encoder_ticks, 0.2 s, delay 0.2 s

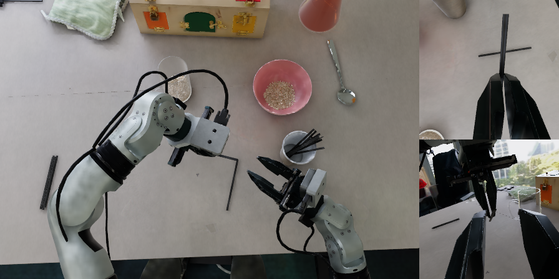R joints -6 -39 -2 -26 54 18 38, 268 -76 187, 52 84 14, 85 -48 -22, 27. L joints -100 43 -75 23 -40 21 -80, 300 9 160, -21 -53 -82, -94 35 1, 3. Camera 158 2 860, 23 2 -97, 4 -100 -1
1983,1606,2022,1747,2667,2252,2477,27,912,2542,1190,2311,1596,2288,1140,3

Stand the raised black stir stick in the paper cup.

1983,1606,2027,1745,2668,2253,2482,28,909,2543,1196,2320,1587,2290,1135,0
